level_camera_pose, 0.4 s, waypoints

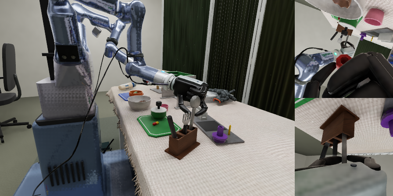R 140 185 448, -14 64 -76, 99 8 -12, 9, tips -11 81 128, -9 115 134, -16 85 83, -34 84 78, -53 89 76. L 11 146 833, 22 24 -94, 89 34 30, 24, tips 20 71 127, 24 119 133, 23 85 77, 39 86 69, 57 92 62. Camera 286, 0 28 96, 100 0 0
R535546362486564424599508488009t500500500i500500500m500500500r500500500l500500500 L503537458522524406589534530024t500500500i500500500m500500500r500500500l500500500

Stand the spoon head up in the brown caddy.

R535549362484564425599510488000 L503537458522524406589534530001
